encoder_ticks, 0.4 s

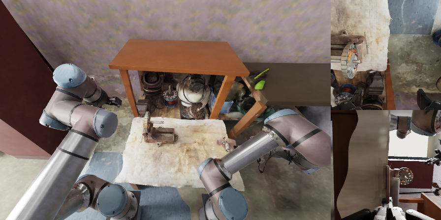R joints 24 -37 90 -53 -60 -90, 380 -468 12, 11 99 -1, -1 1 100, 3. L joints 73 -127 112 -103 -80 -16, 372 330 422, 49 2 -87, -3 100 1, 87. Camera -114 20 895, 70 3 -71, 4 -100 -1
2319,1622,3076,1445,1360,1023,3,2876,603,3324,882,1134,1869,87

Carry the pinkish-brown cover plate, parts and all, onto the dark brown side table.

2320,1603,3079,1467,1361,1003,0,2876,603,3324,882,1134,1869,88
